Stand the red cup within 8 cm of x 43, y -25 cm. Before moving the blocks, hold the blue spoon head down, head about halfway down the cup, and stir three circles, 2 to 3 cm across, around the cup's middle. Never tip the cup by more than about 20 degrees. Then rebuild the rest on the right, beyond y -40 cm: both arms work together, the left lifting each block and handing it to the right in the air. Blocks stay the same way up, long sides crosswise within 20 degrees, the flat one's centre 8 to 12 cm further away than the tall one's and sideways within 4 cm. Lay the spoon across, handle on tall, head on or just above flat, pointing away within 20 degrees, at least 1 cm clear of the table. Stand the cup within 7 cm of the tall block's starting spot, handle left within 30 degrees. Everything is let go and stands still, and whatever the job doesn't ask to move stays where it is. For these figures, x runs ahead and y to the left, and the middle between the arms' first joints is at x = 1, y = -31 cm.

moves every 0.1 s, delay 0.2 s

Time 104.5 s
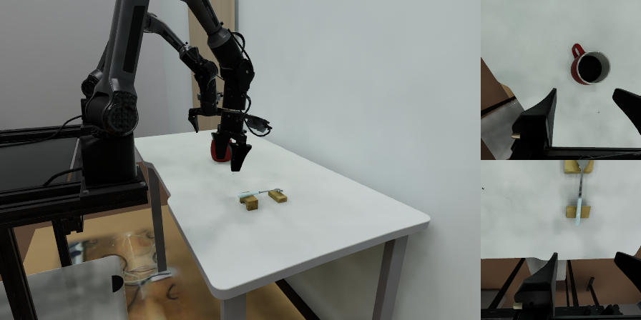C518 R493563435487599495541501409099 L473562530501595533600502491098

done
